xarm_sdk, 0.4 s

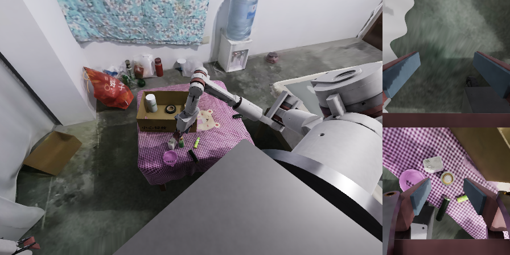R 487 -335 97, 22 4 -97, 15 -99 -1, 52. L 536 386 -43, 2 -2 -100, -1 -100 2, 78. Base. Head -42 51. Camera 99 -38 781, 46 -41 -79, -67 -74 0
right.set_servo_cartesian([486.7, -334.7, 97.3, -179.4, -13.0, 8.2])
right.set_gripper_position(570)
left.set_servo_cartesian([535.6, 386.1, -42.6, 178.9, -1.1, -0.5])
left.set_gripper_position(849)
base.move(0.0, 0.0, 0.0)
head.move(-41.9, 51.1)

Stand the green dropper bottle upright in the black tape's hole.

right.set_servo_cartesian([490.0, -336.5, 77.6, -179.4, -13.0, 8.2])
right.set_gripper_position(572)
left.set_servo_cartesian([535.9, 386.1, -42.3, 178.9, -1.1, -0.4])
head.move(-41.8, 51.1)
